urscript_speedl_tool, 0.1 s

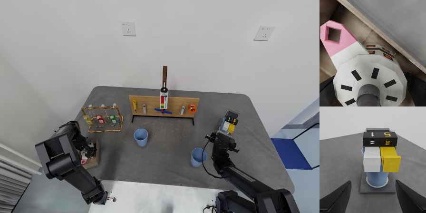R 373 700 407, 50 26 82, 85 0 -52, 56. L -426 805 356, 1 100 0, -83 1 56, 84. Camera 845, 1 75 67, 100 -1 0

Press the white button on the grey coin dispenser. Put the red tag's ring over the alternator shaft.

speedl(in_tool([0.001, -0.003, 0.007, -0.02, 0.04, 0.03]), a=5) # right
rq_move(220) # right
speedl(in_tool([-0.008, 0.000, -0.168, -0.09, -0.04, 0.09]), a=5) # left
rq_move(20) # left
